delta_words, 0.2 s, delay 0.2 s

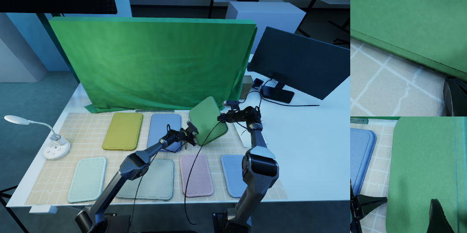R 294 688 545, -28 81 52, 96 20 20, 40. L 140 855 517, 59 70 40, 57 -1 -82, 0. Camera 870, 2 78 63, 100 -2 0

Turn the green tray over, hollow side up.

R left 47 up 20 near 13 tipaway 2 tipright 10 close 11 L right 8 up 3 near 6 tipaway 4 cw 5 tipright 2
